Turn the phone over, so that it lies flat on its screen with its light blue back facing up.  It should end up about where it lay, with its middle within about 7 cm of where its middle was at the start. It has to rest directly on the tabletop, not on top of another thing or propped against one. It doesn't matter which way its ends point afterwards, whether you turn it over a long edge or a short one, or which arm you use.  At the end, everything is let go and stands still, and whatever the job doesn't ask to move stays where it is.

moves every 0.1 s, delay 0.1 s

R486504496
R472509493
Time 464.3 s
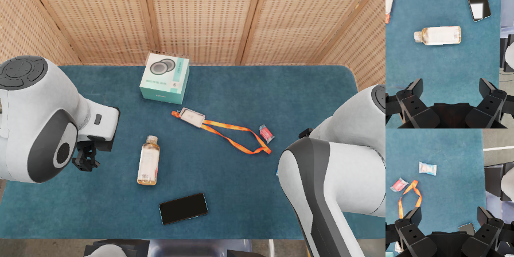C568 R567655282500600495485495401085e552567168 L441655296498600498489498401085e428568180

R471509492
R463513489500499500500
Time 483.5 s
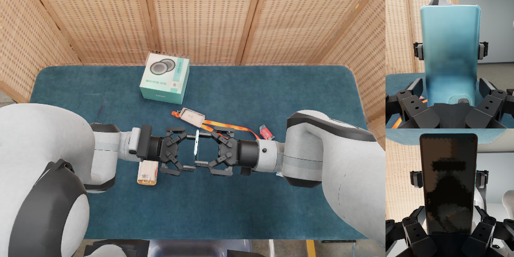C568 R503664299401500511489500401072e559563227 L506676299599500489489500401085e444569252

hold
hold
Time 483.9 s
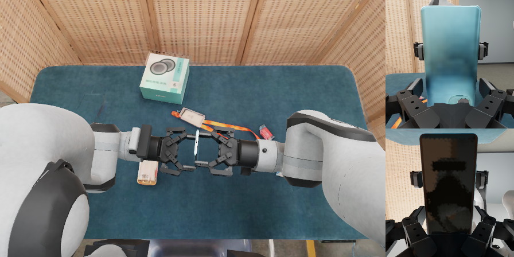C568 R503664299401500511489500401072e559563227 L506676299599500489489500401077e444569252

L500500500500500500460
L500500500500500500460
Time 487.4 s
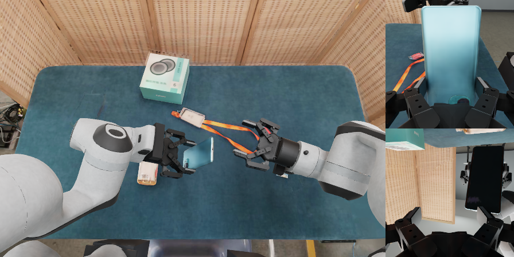C568 R532662308407499536464500407085e565563225 L503681294582558494496496400072e427560220

R505505507499504499500 L494512474503501527490
R505505506499504499500 L493516473503500527490
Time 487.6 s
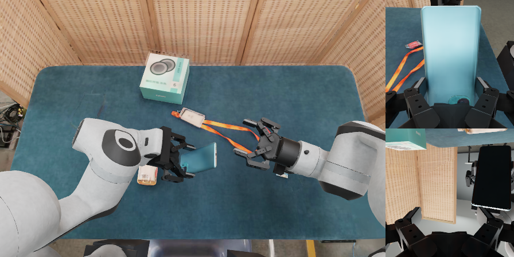C568 R532663309407500536464500407085e565563225 L502683291572569495497496400072e425560215

R505505506500504499500 L492519472502500527490
R504504506500504500500 L491522471502501527490
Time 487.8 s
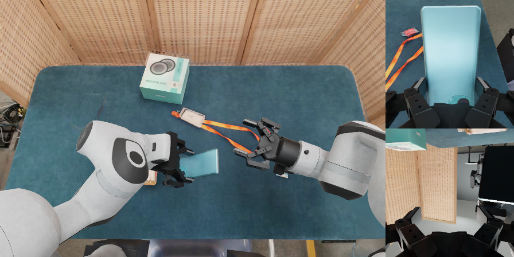C568 R532663309407500537463500407085e565563225 L500685288562578496499497400072e425560212

R504504506500504500500 L491524470502501527490
R504504506500503500500 L490528471502501527490
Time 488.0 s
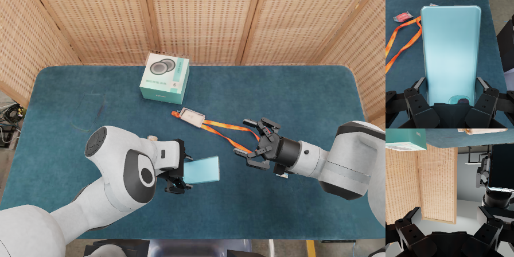C568 R532663309407500537463500407085e565563225 L499688283550586497499497400072e426560209

R504504506500503500500 L488530471502500527490
R504504506500503500500 L486534471502500528490
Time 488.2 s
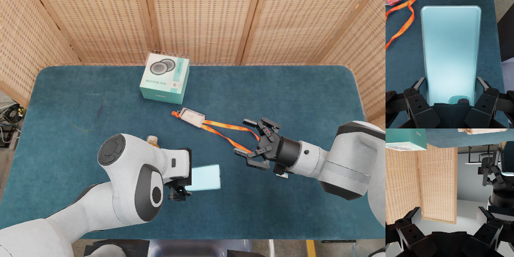C568 R532663309407500537463500407085e565563225 L497693278534594498501497400072e428560206

R504505505500503500500 L485537472502500528490
R504505505500503500500 L486541472502501527490
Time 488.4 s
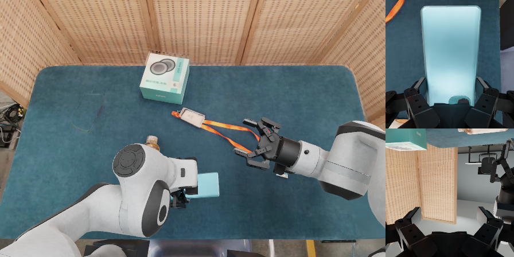C568 R532663309407500537463500407085e565563225 L495698273520598500502499400072e431561204

R504505505500503500500 L488544473501501526490
R504505505500503500500 L493538479500502519490
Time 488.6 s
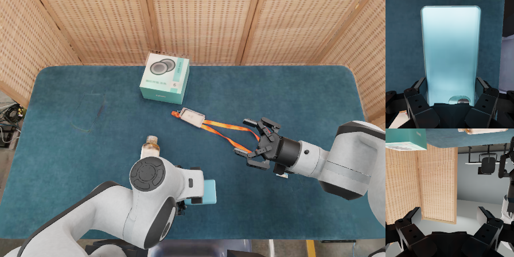C568 R532663309407500537463500407085e565563225 L492703269507600502503501400072e436561204

R504505505500503500500 L499543487498502511490
R504505505500503499500 L504544494498502504490
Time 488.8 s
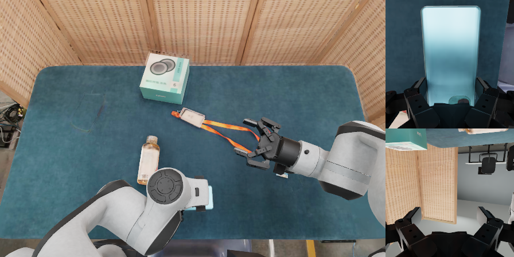C568 R532662309407499537463500407085e565563225 L491706268501600503503503400072e438561206

R503505504 L505545497497502502490
R502505502 L507544495496502500490
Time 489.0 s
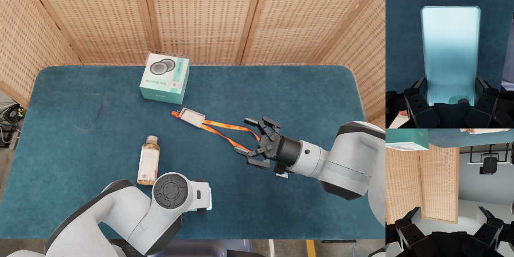C568 R533663310408500539461500408085e565563225 L490712268499600505503505400072e443561214

R500504501 L509540494495502499490
R500504501 L511534493495502498490
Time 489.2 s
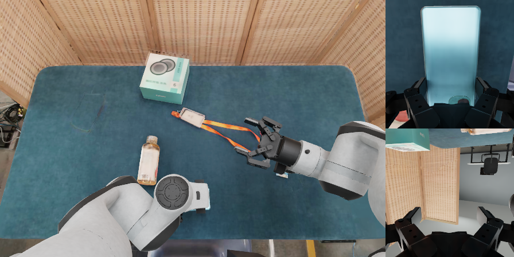C568 R533663310408500539461500408085e565563225 L489717268498600504503504400072e446561222

R500504501 L512529494495502498490
R500504501 L513523496495502498490
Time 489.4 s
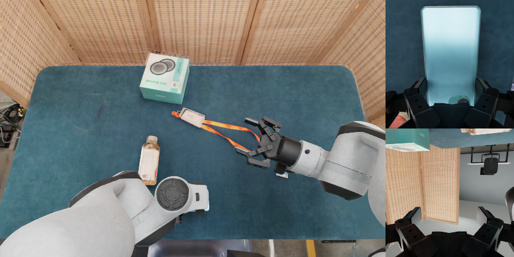C568 R533663310408500539461500408085e565563225 L489720267498600504503504400072e446562227

R500504501 L513519498496502498490
R500504500 L512518499496502499490
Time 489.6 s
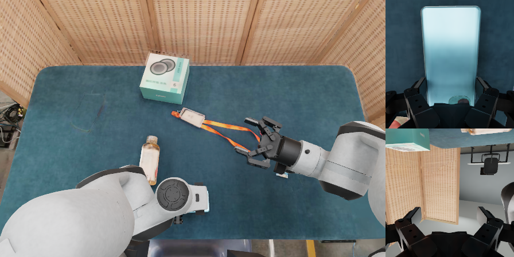C568 R533663310408500539461500408085e565563225 L489722268499600503504503400072e447563233

R500503500 L512518497496502499490
R499503500 L512518496497503499490
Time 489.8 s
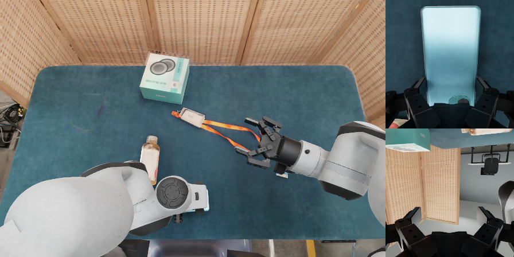C568 R533663310408500539461500408085e565563225 L489723268499600503504503400072e447564236

R499502500 L512518495497503499490
L511516496497503499490
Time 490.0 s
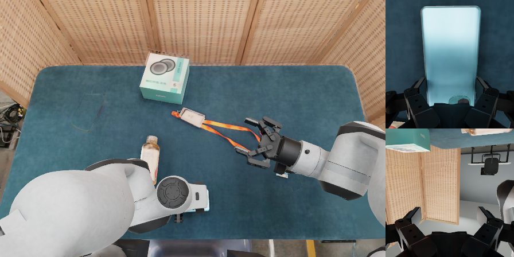C568 R533663310408500539461500408085e565563225 L490724268500600503504503400072e447564237

L510514496497503500490
L509512497497503500490
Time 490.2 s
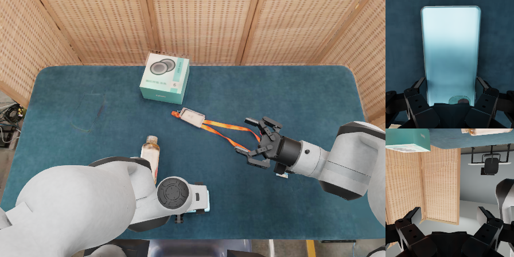C568 R533663310408500539461500408085e565563225 L490725267500600502504502400072e448565239

L509510498498503500490
L508510498498503500490
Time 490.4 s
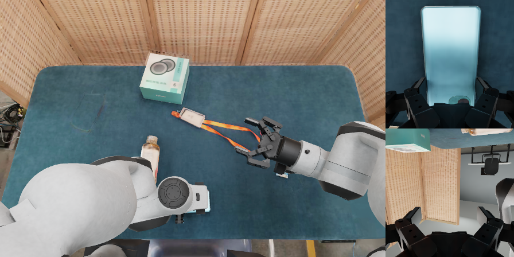C568 R533663310408500539461500408085e565563225 L490725267500600502504502400072e448565239

L508509498498503500490
L508510498498502500490
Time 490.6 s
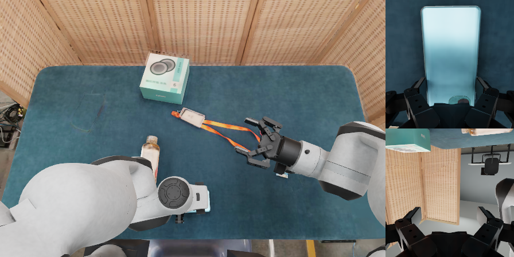C568 R533664310408500539461500408085e565563225 L490725267500600502504502400072e448565239

L508510498498502500490
L508510498498503500490
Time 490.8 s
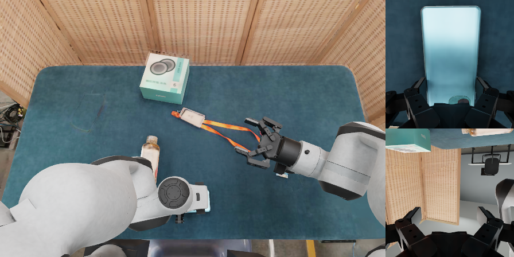C568 R533664310408500539461500408085e565563225 L490725267500600502504502400072e448565239

L508510498497503500490
L508510498497503500490
